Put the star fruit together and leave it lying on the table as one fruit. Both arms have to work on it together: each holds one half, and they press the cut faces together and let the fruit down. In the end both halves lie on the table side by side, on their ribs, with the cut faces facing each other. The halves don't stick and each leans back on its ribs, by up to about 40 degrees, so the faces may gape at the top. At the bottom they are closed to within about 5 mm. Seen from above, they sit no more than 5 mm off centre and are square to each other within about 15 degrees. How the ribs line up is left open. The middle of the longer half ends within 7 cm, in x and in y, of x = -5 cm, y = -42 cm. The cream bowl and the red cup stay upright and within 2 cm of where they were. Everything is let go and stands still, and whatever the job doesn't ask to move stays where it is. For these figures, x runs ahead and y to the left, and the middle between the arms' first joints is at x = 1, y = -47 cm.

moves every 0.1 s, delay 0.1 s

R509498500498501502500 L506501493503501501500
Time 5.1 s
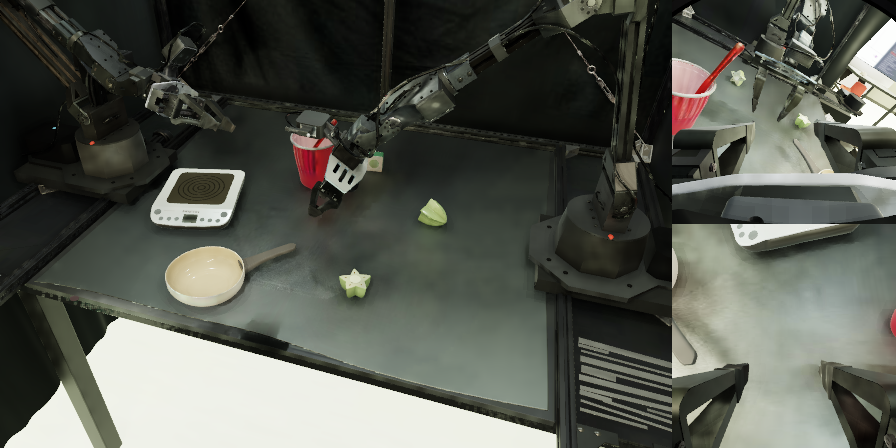C537 R493639450444581517470499405054 L454610467590519461527548584055

R518494500496503504500 L512502485505503502500
R527487501496505507500 L520501474507505503500
R533482502496506509500 L526501469508505503500
R536483502496506509500 L528500466509505503500
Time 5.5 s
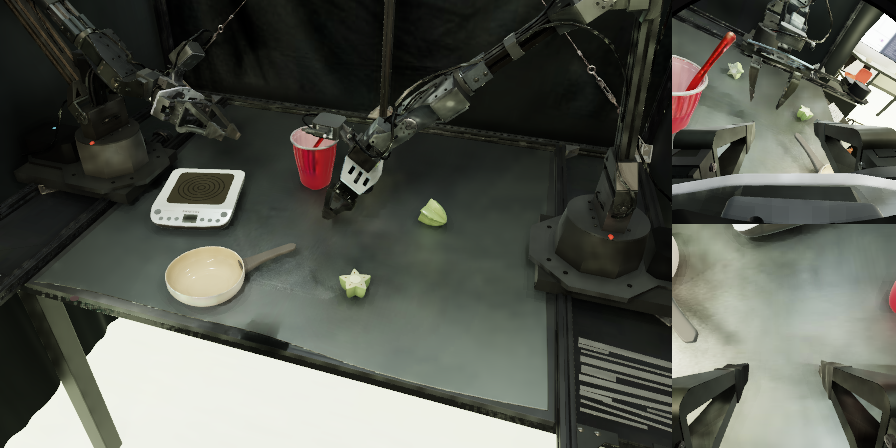C537 R500640449443581515467494406054 L458612462588526459528542586055

R538485502497507508500 L528502465508504502500
R539487502497508508500 L528503466508503502500
R539489501498508508500 L528504466508503502500
R526492501499505505500 L520500476504502501500
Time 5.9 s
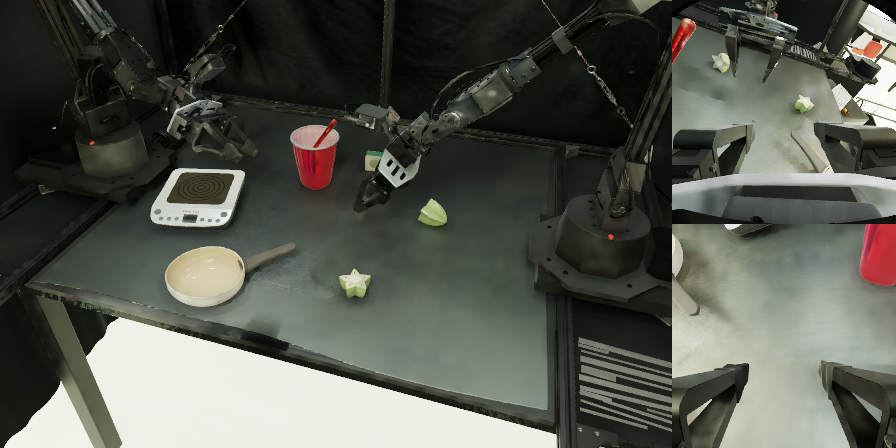C537 R514636448438577516461488409054 L466616451584535459530533589055

R526494502500505505500 L520502476504501500500
R533496502501506505500 L523504472506501500500
R539495502501508507500 L526506467507502500500
R527497503501506505500 L518501476503501500500
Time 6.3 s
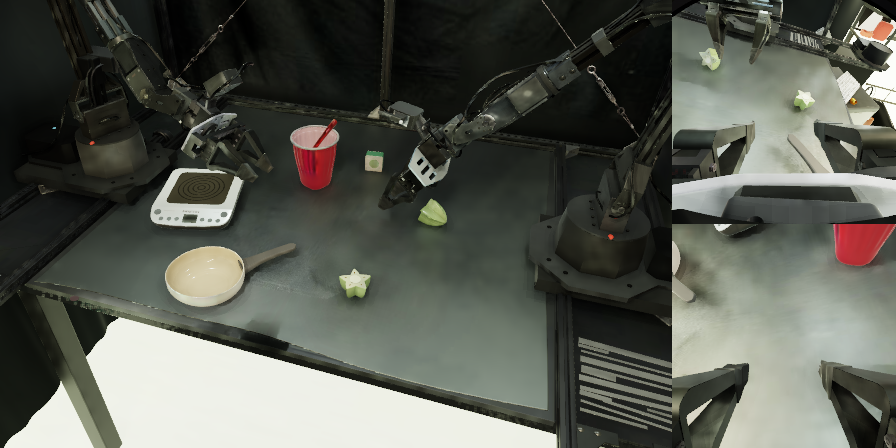C537 R525635448435573520456485412054 L473620443582541460531526591055

R527499503502506504500 L519502477503500500500
R533501503502507504500 L523505473504501499500
R539502503503509504500 L525508467506501499500
R527502502502507502500 L518502476503501499500
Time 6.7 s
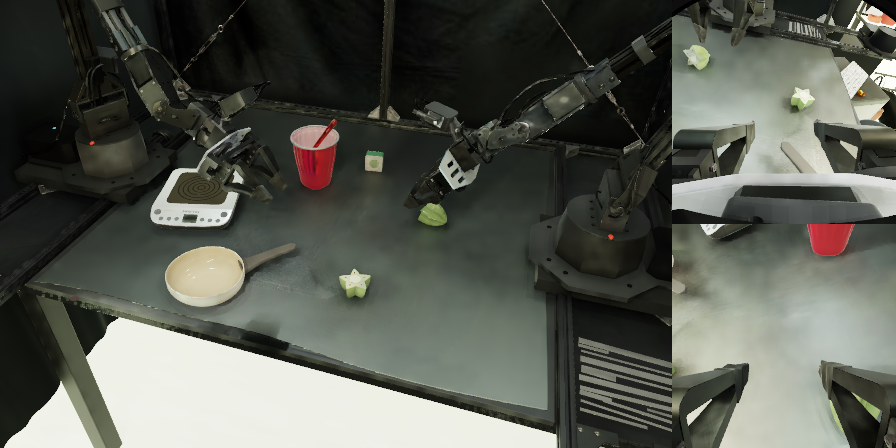C537 R537635448432569526451484414054 L480625435581546463531520593055

R525506503502507500500 L519503476502500499500
R529512502502508499500 L522506474504500499500
R535515501502509498500 L525510469505500500500
R524511501501507498500 L518502476
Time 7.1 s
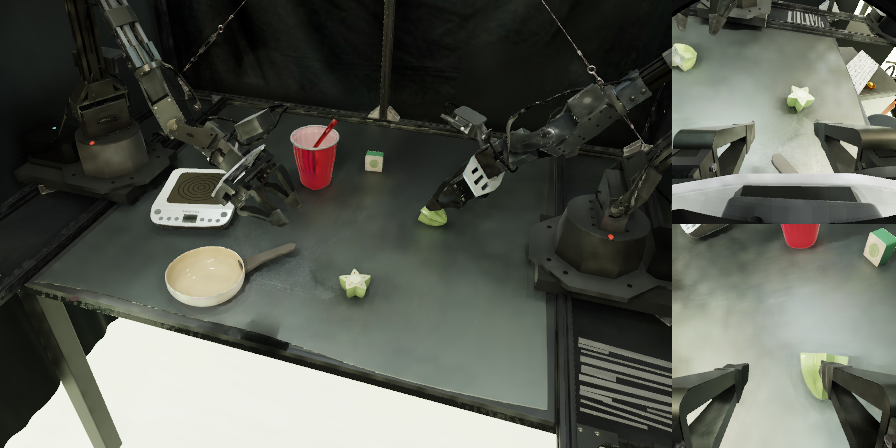C537 R547637449434567534445487418054 L487630427580549466531514594055

R517514502501505495500 L517505478502500500500
R513518503501505491500 L521509476504500500500
R513522502502504488500 L523512473505500500500
R510517501501503491500 L517505479
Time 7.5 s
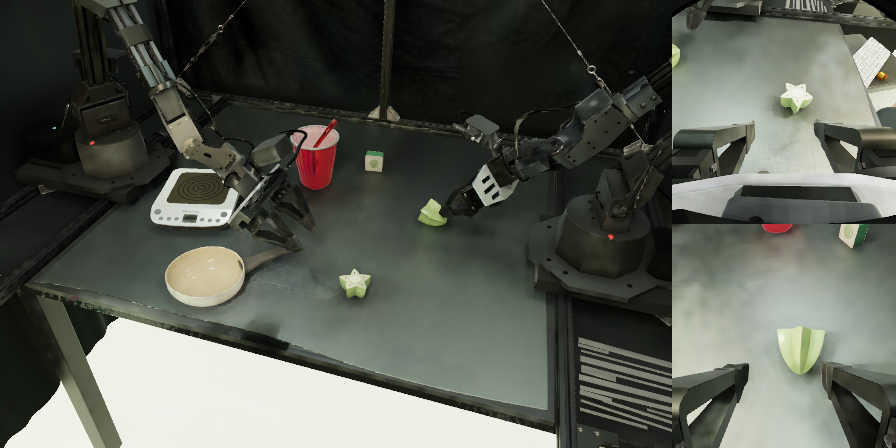C537 R553641450440570540438492422054 L493637420579553470531507595055

R505511501500501494500 L514504483501499500500
R502508501500500495500 L514503486502500500500
R501508501500500495500 L513504485502500500500
R499505501501500496500 L511500486501500499500
